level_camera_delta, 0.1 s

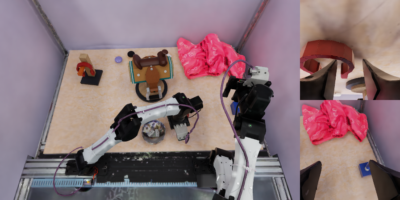R 347 655 427, 20 25 95, 98 0 -21, 89. L 104 934 420, -2 99 10, -97 0 -23, 44. Camera 951, -3 87 49, 100 3 0

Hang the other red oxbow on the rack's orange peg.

R500500500500500500501 L500500500500500500501
